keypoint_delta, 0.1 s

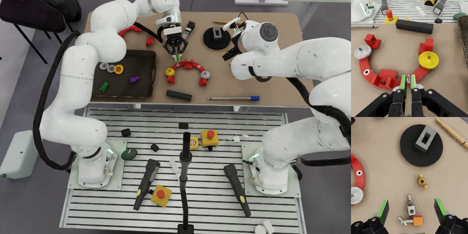R 264 966 771, -15 88 46, 81 -16 57, 88. L 0 1036 779, 13 57 -81, -99 0 -16, 12. Camera 1073, -1 91 41, 100 1 0

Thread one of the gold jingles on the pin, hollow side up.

L496469493455511503534514515
